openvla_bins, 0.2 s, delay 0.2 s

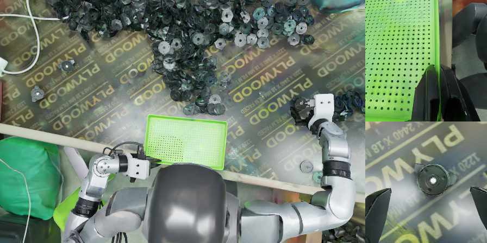R 404 -45 787, 2 -53 85, 100 -2 -3, 80. L -76 126 735, 82 7 57, -9 100 1, 3. Camera 851, -5 -10 -99

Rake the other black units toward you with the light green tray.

128 128 128 128 128 128 253 136 94 127 159 128 116 0
